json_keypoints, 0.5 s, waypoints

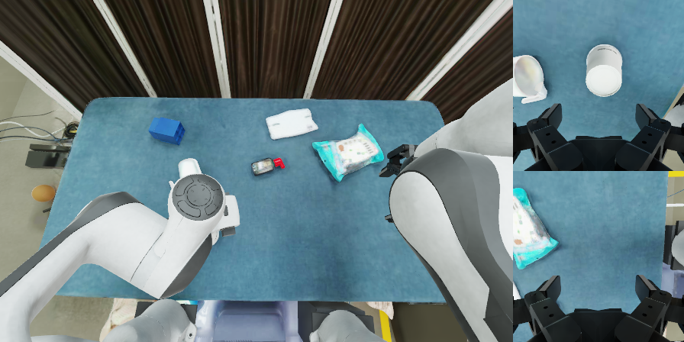R 327 -261 310, -1 0 -100, -100 1 1, 85. L 260 171 149, -2 27 -96, -97 -24 -5, 85. Camera 187 1 775, 36 2 -93, 6 -100 0
{"right": {"points": [328.4, -260.9, 430.1, 379.6, -261.5, 309.6, 274.7, -260.5, 310.6]}, "left": {"points": [262.0, 138.9, 264.4, 208.8, 158.0, 146.3, 310.3, 183.7, 151.2]}}

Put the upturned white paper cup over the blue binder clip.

{"left": {"points": [264.5, 133.2, 267.3, 206.3, 149.2, 151.1, 308.4, 173.7, 150.8]}}
